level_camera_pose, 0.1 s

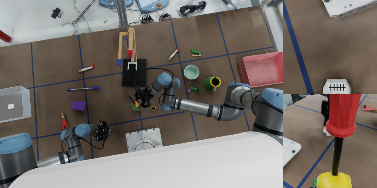R -39 1215 149, -58 70 -42, -59 0 80, 46. L -275 1320 -40, 26 97 -5, -21 1 -98, 60. Camera 1347, -1 98 18, 100 1 0
R490804287442570458441500580046 L431830240526597495479501402060

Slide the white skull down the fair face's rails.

R490804287442570458441500580007 L432831240526596495479501402060
